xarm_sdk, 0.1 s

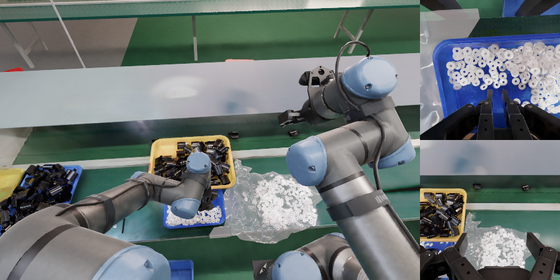R 372 -304 413, 49 2 -87, 3 -100 -1, 88. L 300 5 31, 0 0 -100, 1 100 0, 17. Camera -89 -11 908, 64 -3 -77, -6 -100 -1
right.set_servo_cartesian([372.4, -304.2, 412.6, -179.4, -29.4, 1.5])
right.set_gripper_position(849)
left.set_servo_cartesian([299.9, 4.8, 30.6, 179.8, 0.2, 179.2])
left.set_gripper_position(160)

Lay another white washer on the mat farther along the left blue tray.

right.set_gripper_position(850)
left.set_servo_cartesian([299.5, 4.9, 27.7, 179.8, 0.2, 179.2])
left.set_gripper_position(165)
